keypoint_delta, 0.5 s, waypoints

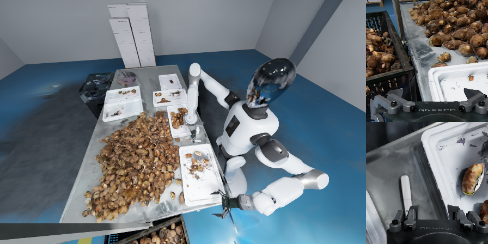R 109 955 639, 16 99 -5, -23 -1 -97, 47. L 173 909 134, -82 57 6, 6 -2 100, 102. Camera 1052, 0 74 67, 100 0 0

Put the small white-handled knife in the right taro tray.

R512501555475501506491502512 L500500500500500504500500496
